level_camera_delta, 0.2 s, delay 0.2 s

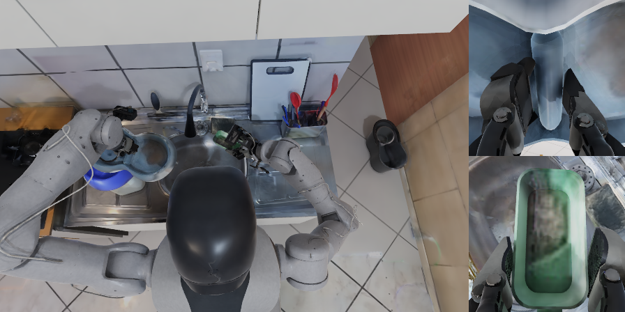R -12 1002 384, -73 56 39, 47 0 89, 65. L -360 901 320, -3 99 11, 98 5 -20, 22. Camera 1237, 0 95 31, 100 0 0

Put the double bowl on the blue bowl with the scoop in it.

R454469499500491499460 L445505502500500497478
